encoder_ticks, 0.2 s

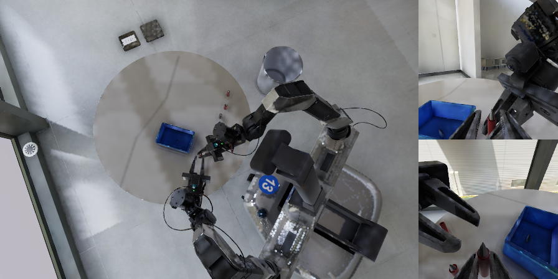R joints 51 113 -80 -18 -12 -21, 404 71 521, 52 63 -58, 77 -64 0, 11. L joints -19 94 -45 -48 -45 28, 396 96 560, 38 -90 -22, -92 -39 1, 23. Camera 313 165 1508, 9 -16 -98, -86 -51 0
2634,3330,1133,1842,1917,1808,11,1835,3118,1531,1501,1533,2364,23

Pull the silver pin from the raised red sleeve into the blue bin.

2634,3330,1133,1842,1917,1808,0,1807,3146,1505,1501,1555,2361,21
